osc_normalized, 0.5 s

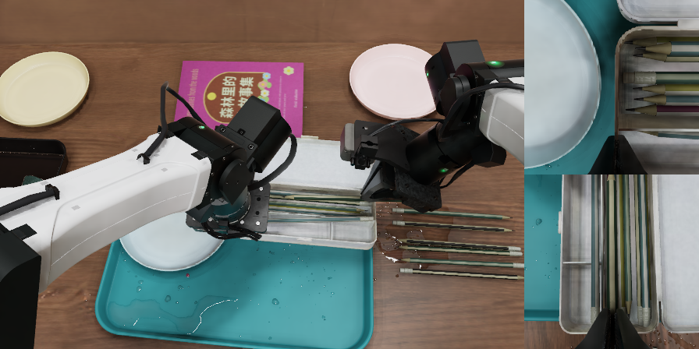R 330 -126 138, -1 52 -86, 100 -6 -5, 5. L 312 61 92, 23 1 -97, -6 -100 -3, 2. Camera 1 -14 729, 52 5 -85, 4 -100 -4

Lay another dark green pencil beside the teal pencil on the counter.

[0.006, 0.002, -0.003, 0.000, -0.005, -0.003, 0.97, 0.000, 0.000, 0.000, 0.000, 0.000, 0.000, 1.00]
